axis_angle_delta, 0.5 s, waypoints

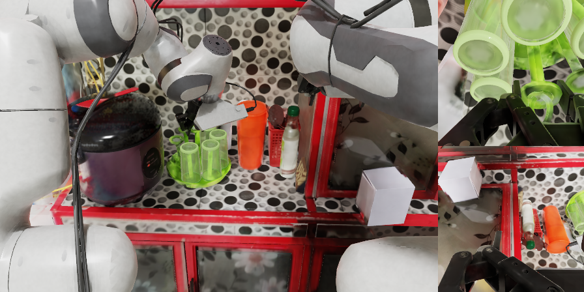R 354 -177 407, 49 0 -87, 2 100 2, 87. L 693 132 147, 40 24 -88, -53 85 -1, 43. Camera -308 -6 738, 84 6 -54, 5 -100 -2

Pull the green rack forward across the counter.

left position: -3.5 -1.6 0.7; rotation: 0.09 0.05 -0.99 7.0; gripper: 0.3
